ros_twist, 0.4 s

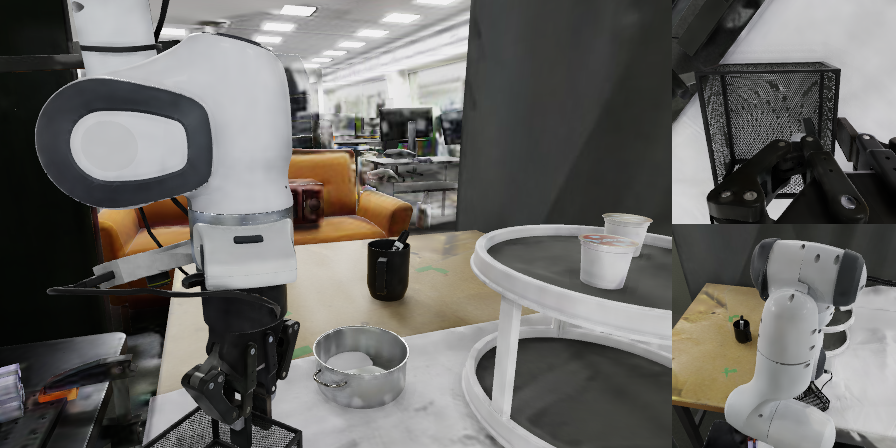R 343 -34 47, 0 0 -100, 72 69 0, 26. Camera 320 -398 331, 28 93 -23, 96 -28 0

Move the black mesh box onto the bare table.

twist: {linear: {x: 0.000, y: 0.001, z: 0.001}, angular: {x: 0.00, y: 0.00, z: 0.00}}
gripper: {position: 0.000}
